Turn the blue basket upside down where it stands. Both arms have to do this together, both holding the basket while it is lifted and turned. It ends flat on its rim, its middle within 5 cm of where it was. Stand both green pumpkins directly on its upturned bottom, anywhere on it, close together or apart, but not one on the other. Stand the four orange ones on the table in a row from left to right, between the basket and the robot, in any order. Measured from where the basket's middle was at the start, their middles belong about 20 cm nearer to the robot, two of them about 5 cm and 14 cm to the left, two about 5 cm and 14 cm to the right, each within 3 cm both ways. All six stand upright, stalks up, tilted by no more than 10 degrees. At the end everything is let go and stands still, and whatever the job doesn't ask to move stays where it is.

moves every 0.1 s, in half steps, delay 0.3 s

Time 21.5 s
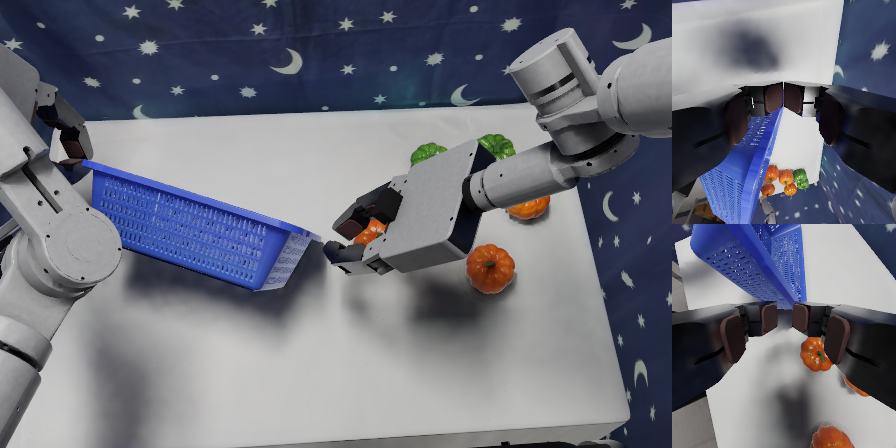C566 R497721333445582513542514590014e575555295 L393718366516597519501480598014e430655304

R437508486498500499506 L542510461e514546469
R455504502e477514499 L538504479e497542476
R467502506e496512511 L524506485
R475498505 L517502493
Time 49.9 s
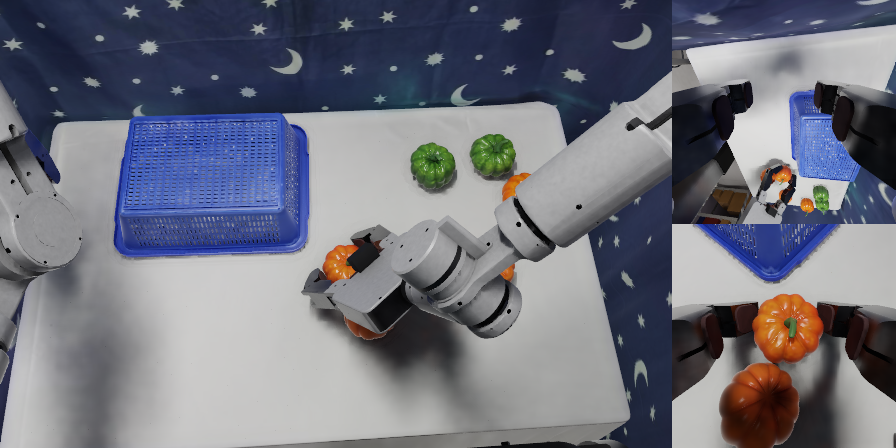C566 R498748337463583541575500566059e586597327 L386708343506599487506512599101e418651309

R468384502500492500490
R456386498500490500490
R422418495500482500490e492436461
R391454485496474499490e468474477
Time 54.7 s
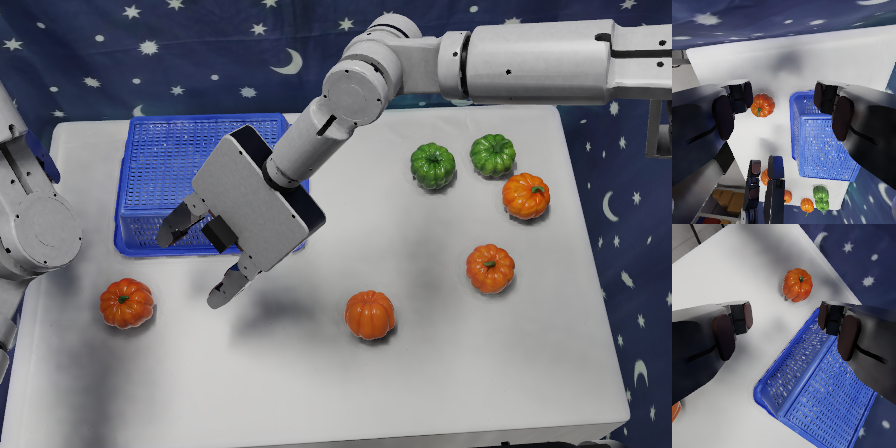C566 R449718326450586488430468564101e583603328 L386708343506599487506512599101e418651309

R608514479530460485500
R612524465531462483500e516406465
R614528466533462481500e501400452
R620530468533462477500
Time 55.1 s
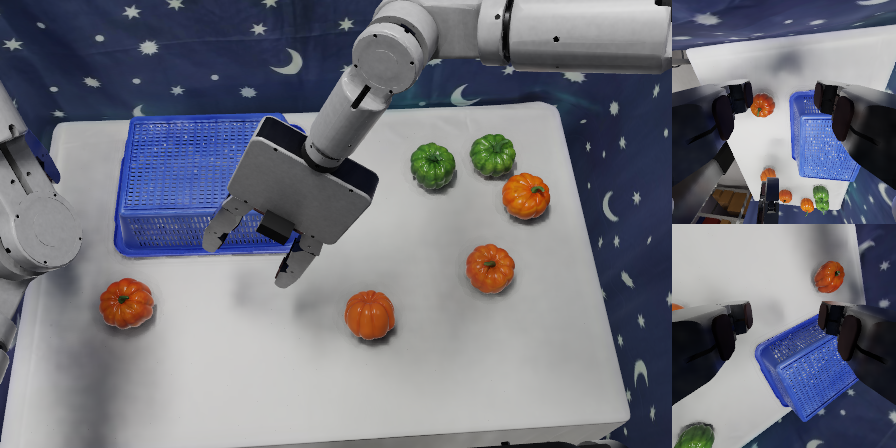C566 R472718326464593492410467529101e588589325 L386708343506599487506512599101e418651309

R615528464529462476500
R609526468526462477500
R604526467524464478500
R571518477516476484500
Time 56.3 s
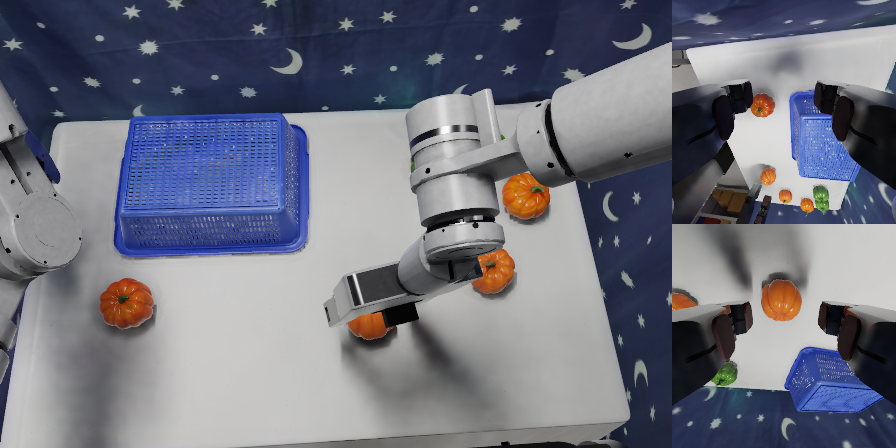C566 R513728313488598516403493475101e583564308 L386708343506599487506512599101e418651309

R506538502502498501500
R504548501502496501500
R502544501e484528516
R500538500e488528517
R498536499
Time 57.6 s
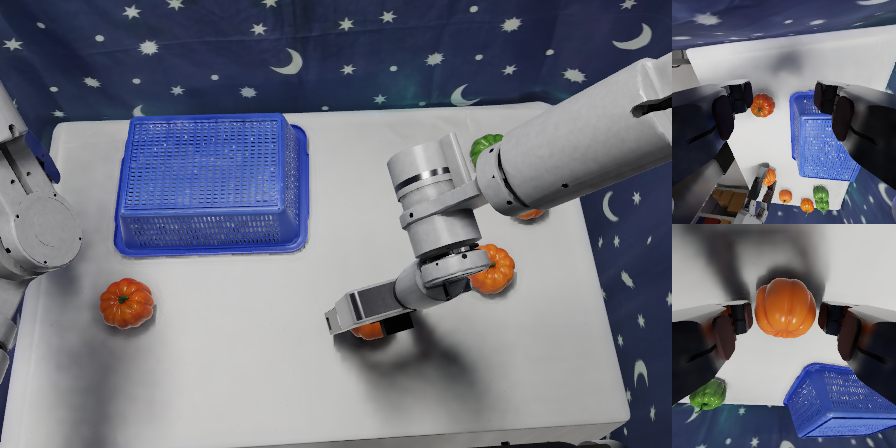C566 R513749315487598517404492471101e574575313 L387708343506599487506512599101e418651309

hold
hold
hold
R500498500500500500492
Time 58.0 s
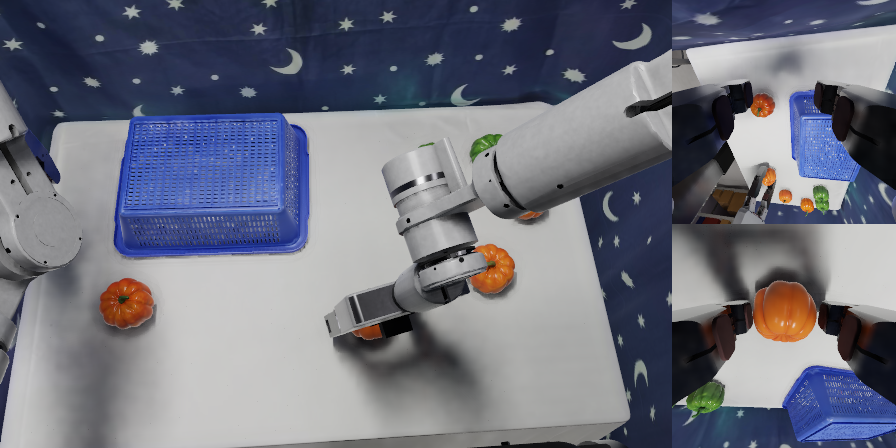C566 R512749315487598516404492471101e574577314 L387708343506599487506512599101e418651309

R500498500500500500492
R500498500500500500484
R500498500500500500484e515510513
R500498500500500500484e518512516
R499498497497500501484
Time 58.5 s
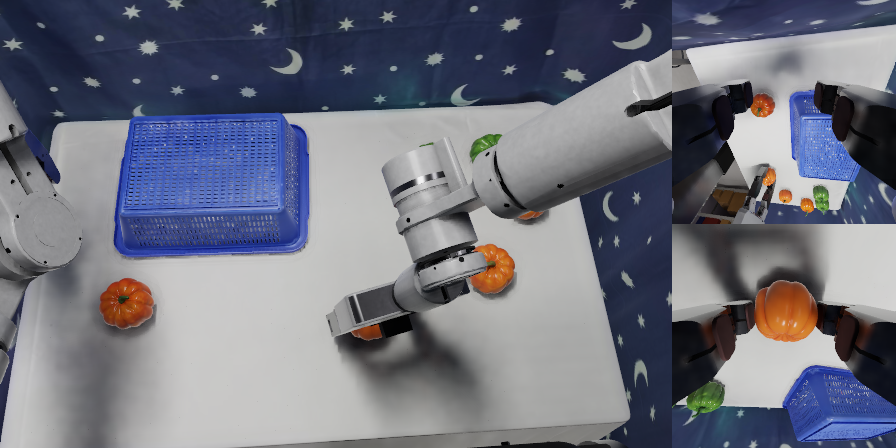C566 R512748315487598517404492472073e575577315 L387708343506599487506512599101e418651309

R500496500499500502484
R501494503500500500484
R502478501500500500492
R500460500500500500492
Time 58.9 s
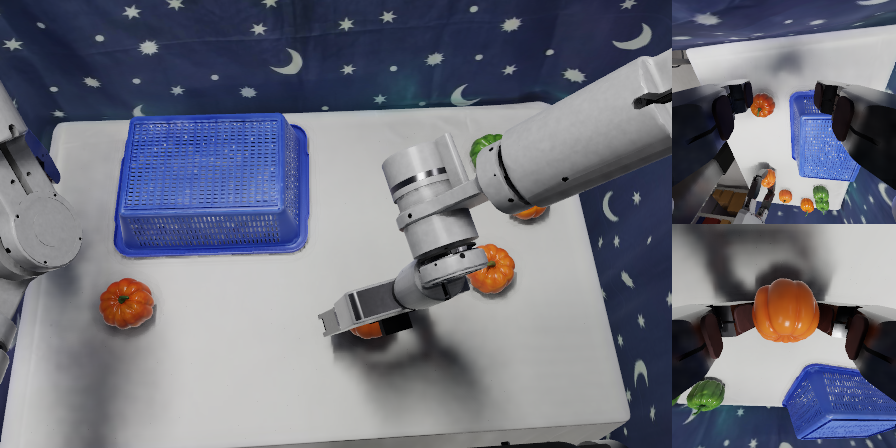C566 R512748315486598516404491472065e577577316 L387708343506599487506512599101e418651309

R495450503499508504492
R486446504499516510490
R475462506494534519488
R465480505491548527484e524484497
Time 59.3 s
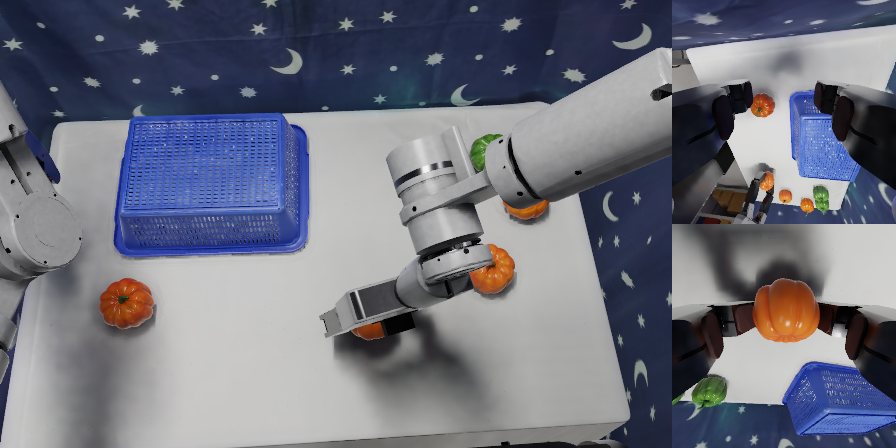C566 R512741315486598516404490476034e581574315 L387708343506599487506512599101e418651309

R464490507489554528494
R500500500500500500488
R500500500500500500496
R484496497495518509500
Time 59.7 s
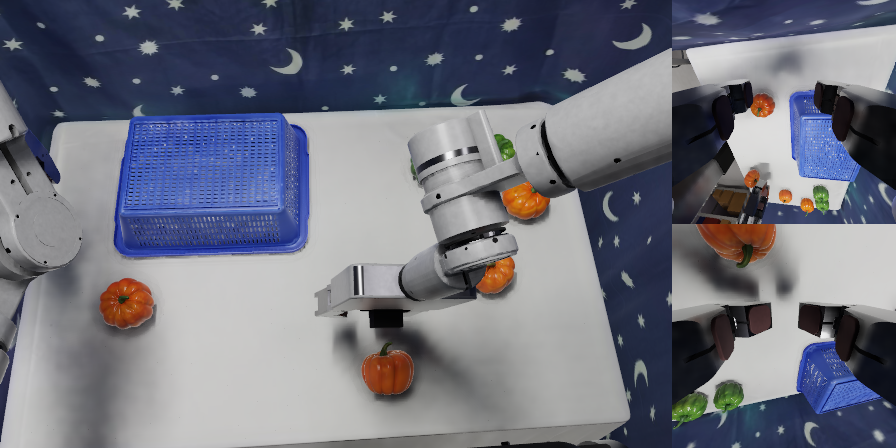C566 R505736315475595516404473508005e584570314 L387708343506599487506512599101e418651309

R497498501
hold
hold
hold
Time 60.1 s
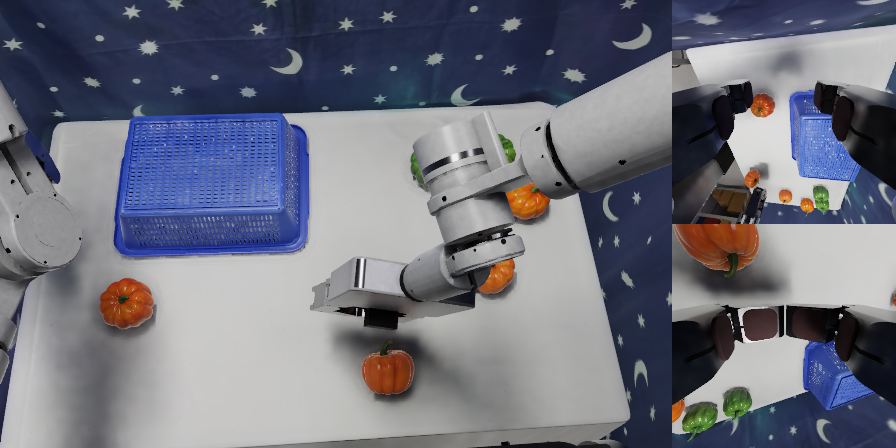C566 R505736314475595516404473509000e584570313 L387708343506599487506512599101e418651309

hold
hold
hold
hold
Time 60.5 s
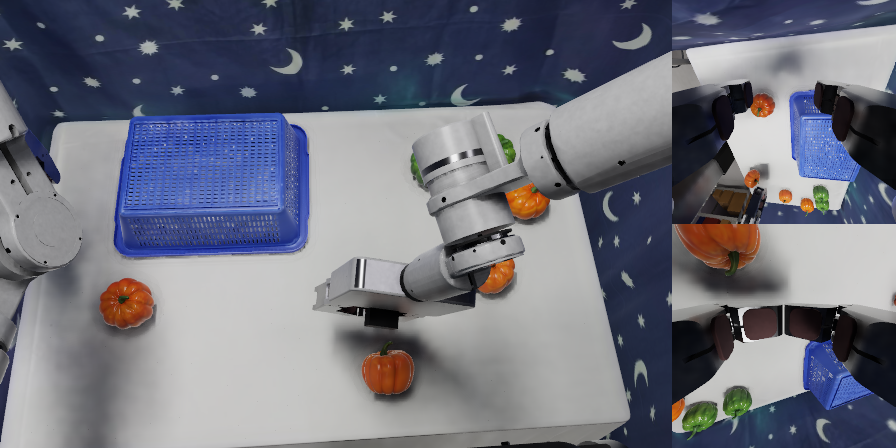C566 R505737315475595516404474508000e584570313 L387708343506599487506512599101e418651309

hold
hold
hold
hold
hold
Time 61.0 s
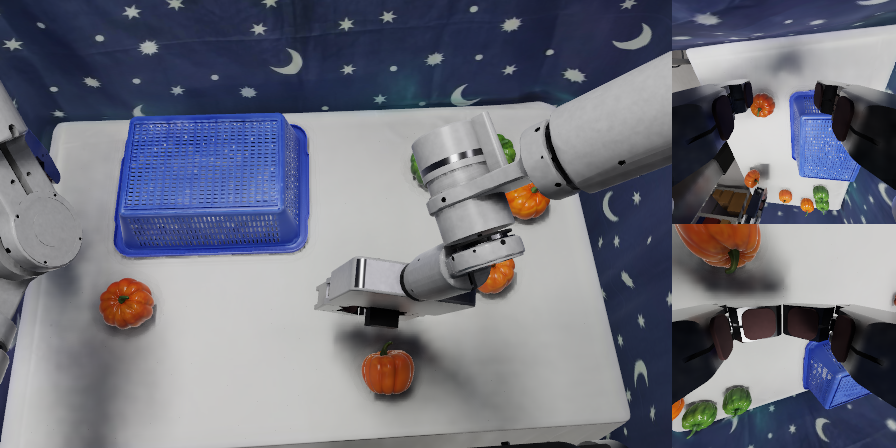C566 R505736315475595516404474508001e584570313 L387708343506599487506512599101e418651309

hold
hold
hold
hold
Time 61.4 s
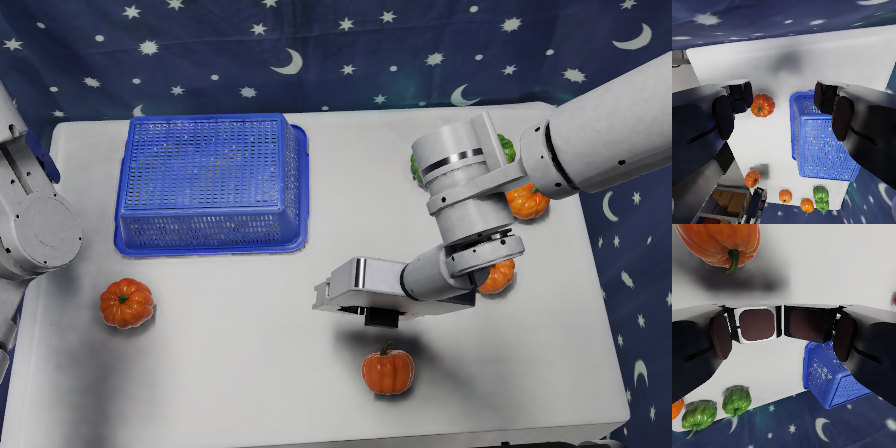C566 R505736315475595516404473508001e584570313 L387708343506599487506512599101e418651309

hold
hold
hold
hold
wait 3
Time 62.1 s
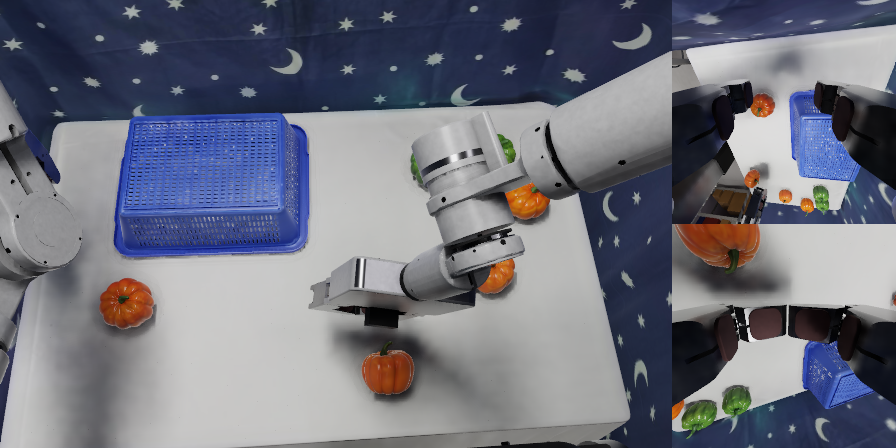C566 R505736315475595516404473508001e584570313 L387708343506599487506512599101e418651309

hold
hold
hold
hold
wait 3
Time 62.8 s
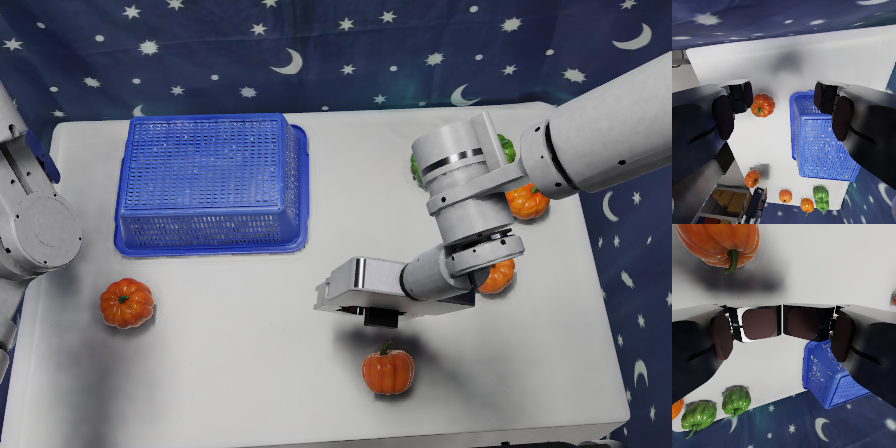C566 R505736315475595516404473508000e584570313 L387708343506599487506512599101e418651309

hold
hold
hold
hold
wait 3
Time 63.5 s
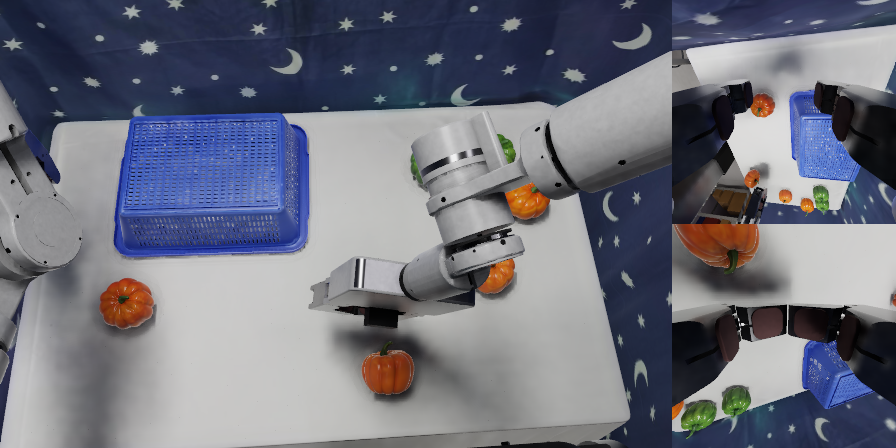C566 R505736315475595516404473508000e584570313 L387708343506599487506512599101e418651309

hold
hold
hold
hold
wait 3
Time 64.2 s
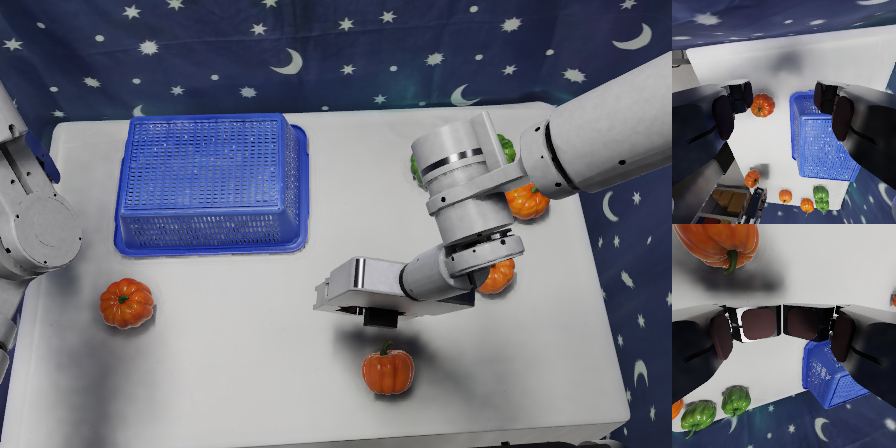C566 R505736315475595516404473508001e584570313 L387708343506599487506512599101e418651309

hold
hold
hold
hold
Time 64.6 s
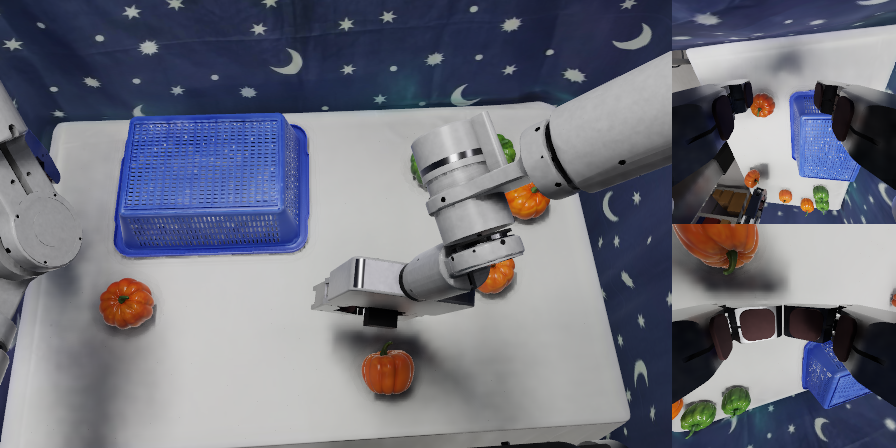C566 R504736315475595516404473508000e584570313 L387708343506599487506512599101e418651309

hold
hold
hold
hold
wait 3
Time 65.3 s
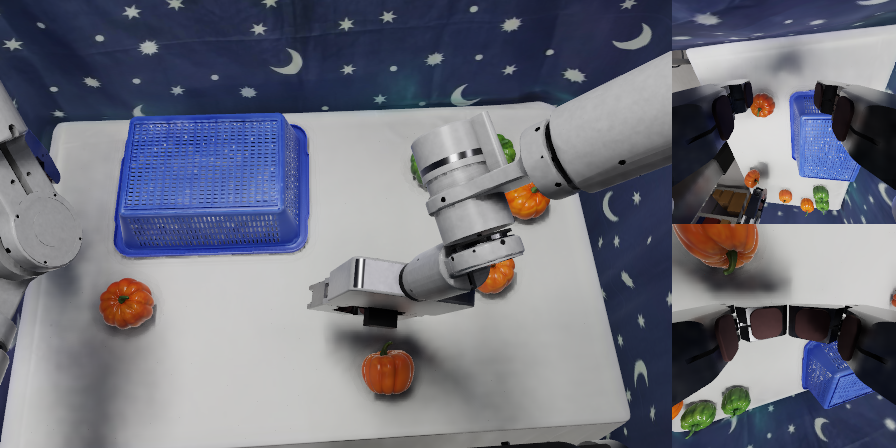C566 R504736315475595516404473508001e584570313 L387708343506599487506512599101e418651309

hold
hold
hold
hold
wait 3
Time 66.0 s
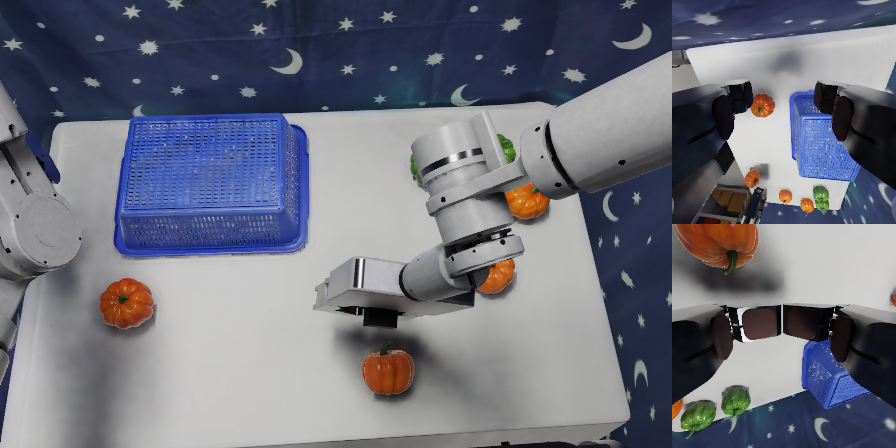C566 R504736315475595516404473508000e584570313 L387708343506599487506512599101e418651309

hold
hold
hold
hold
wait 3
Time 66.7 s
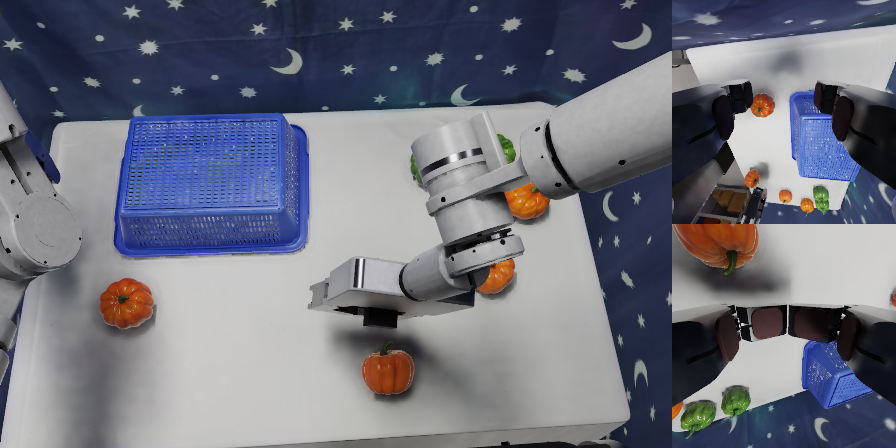C566 R504736315475595516404473508000e584570313 L387708343506599487506512599101e418651309

hold
hold
hold
hold
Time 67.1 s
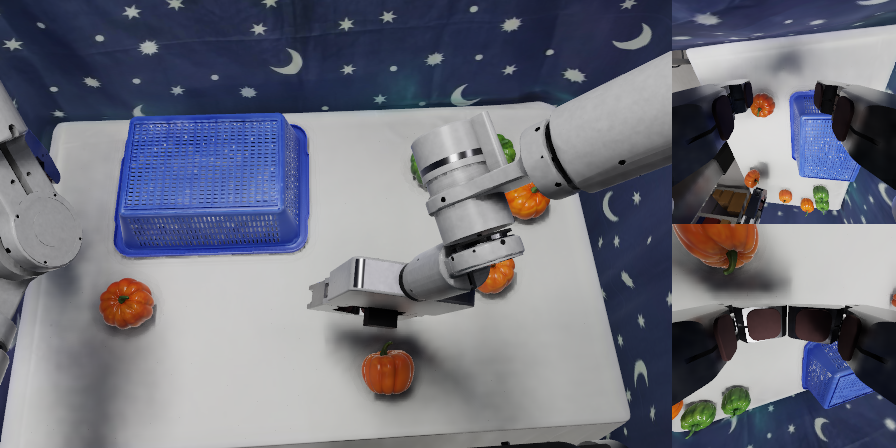C566 R504736315475595516404473508000e584570313 L387708343506599487506512599101e418651309

hold
hold
hold
hold
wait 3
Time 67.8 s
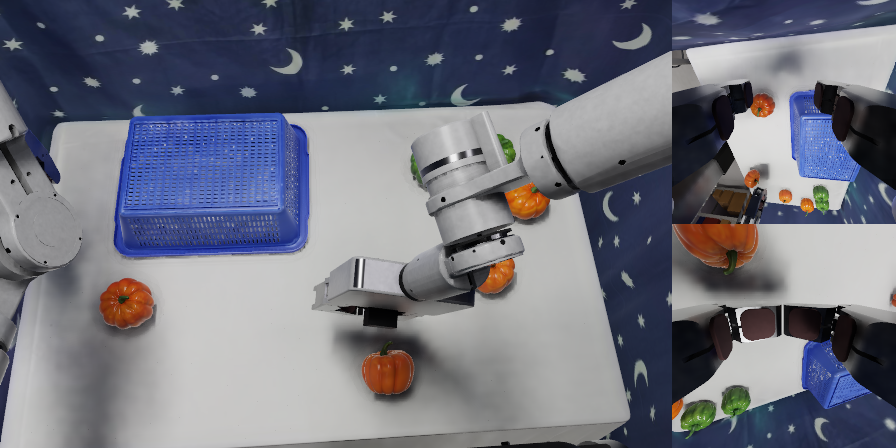C566 R504736315475595516404473508000e584570313 L387708343506599487506512599101e418651309

hold
hold
hold
hold
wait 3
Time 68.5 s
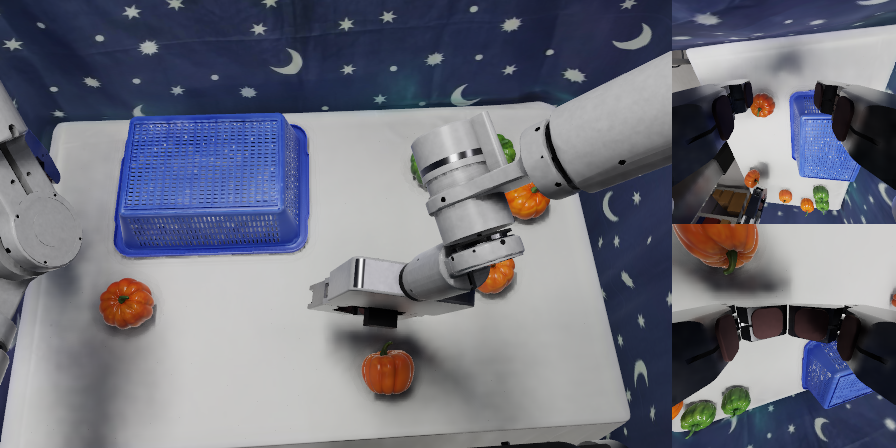C566 R504736315475595516404473508000e584570313 L387708343506599487506512599101e418651309

hold
hold
hold
hold
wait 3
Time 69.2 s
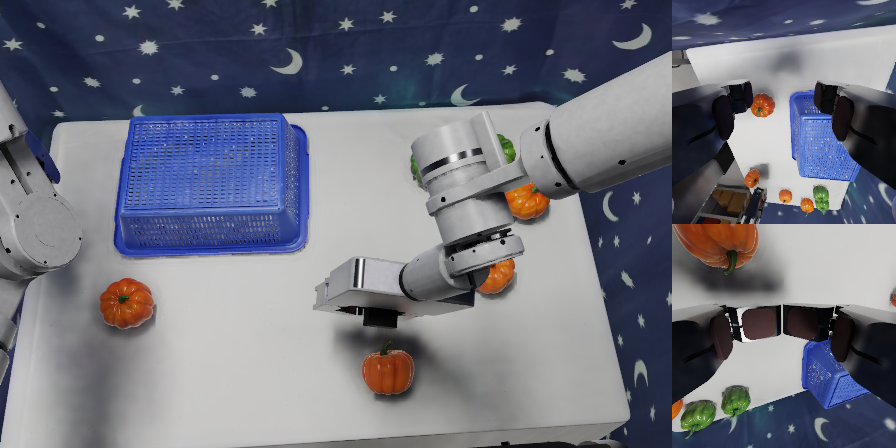C566 R504736315475595516404473508000e584570313 L387708343506599487506512599101e418651309

hold
hold
hold
hold
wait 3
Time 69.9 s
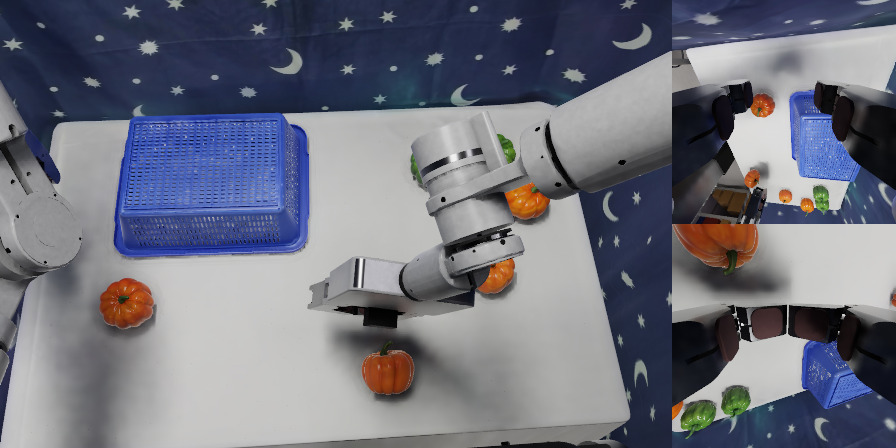C566 R504736315475595516404473508000e584570313 L387708343506599487506512599101e418651309

hold
hold
hold
hold
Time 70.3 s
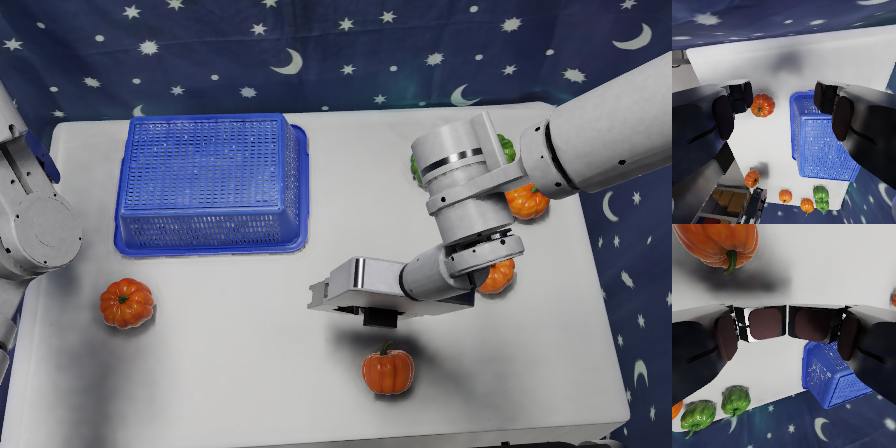C566 R504736315475595516404473508001e584570313 L387708343506599487506512599101e418651309

hold
hold
hold
hold
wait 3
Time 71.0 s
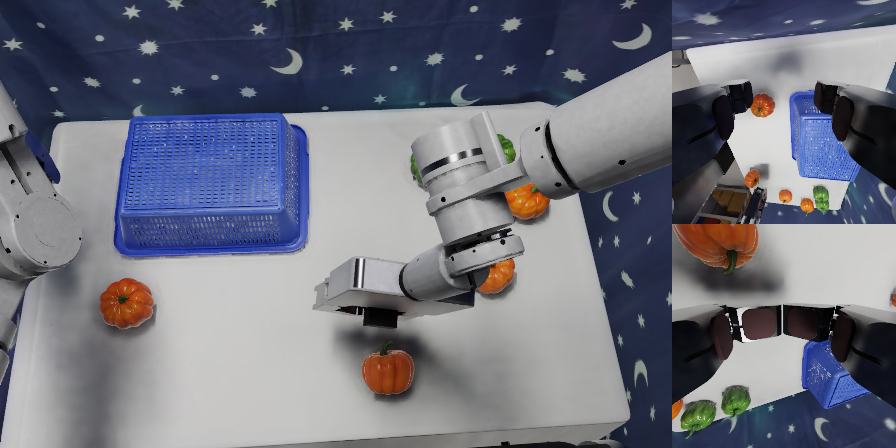C566 R504736315475595516404473508000e584570313 L387708343506599487506512599101e418651309

hold
hold
hold
hold
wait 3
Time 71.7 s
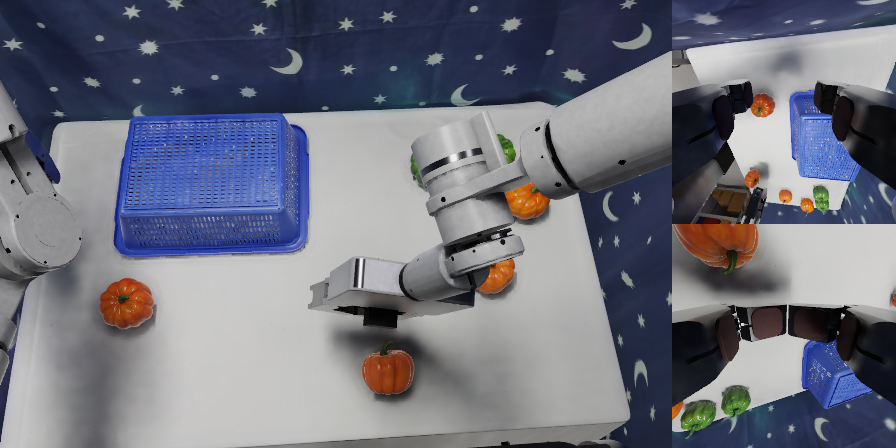C566 R504736315475595516404473508000e584570313 L387708343506599487506512599101e418651309

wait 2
R501494498496506501540
R501488496493512502540
R503470490485532501540
R507454485475548500540
R505454485472558501540
